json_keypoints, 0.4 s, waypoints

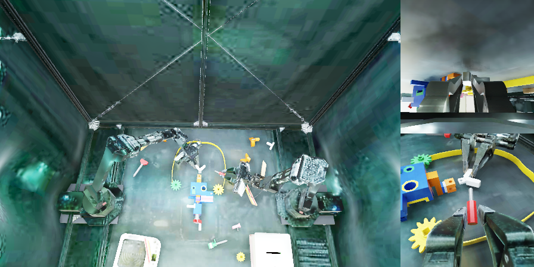R 132 -118 64, 33 88 -34, 94 -35 0, 11. L 188 18 26, -61 -51 -60, 64 -77 1, 10. Camera -226 20 1231, 44 -2 -90, 1 -100 2
{"right": {"points": [92.2, -223.5, 105.0, 117.1, -112.4, 64.2, 146.0, -123.1, 64.3]}, "left": {"points": [261.5, 79.3, 98.9, 198.0, 6.1, 26.6, 178.6, 29.6, 26.2]}}

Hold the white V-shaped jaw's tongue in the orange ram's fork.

{"right": {"points": [92.9, -224.0, 104.6, 123.3, -114.7, 64.1, 142.0, -121.8, 64.2]}, "left": {"points": [260.5, 80.2, 80.8, 192.6, 12.1, 8.3, 179.9, 27.6, 8.4]}}
